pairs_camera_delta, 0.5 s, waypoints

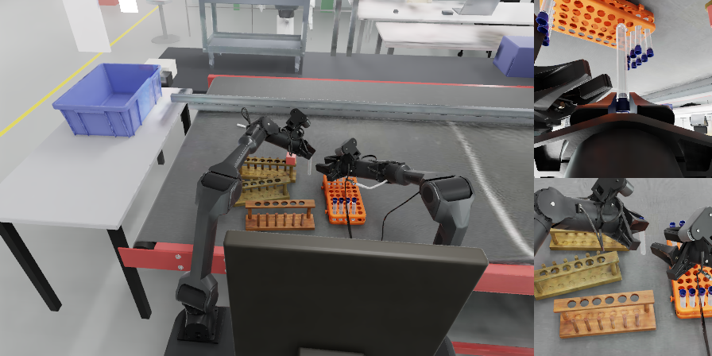R 191 -47 1221, -74 -14 66, -63 48 -61, 32. L 141 -93 1212, 73 23 65, -45 -55 70, 14. Camera 927, 0 -78 -63

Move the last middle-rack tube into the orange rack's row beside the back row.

R: position x=+0 y=+0 z=+0 rotation rx=-0.2 ry=+0.0 rz=+0.1 grip=+1 | L: position x=+0 y=-7 z=+4 rotation rx=+1.5 ry=-0.6 rz=-1.1 grip=-5
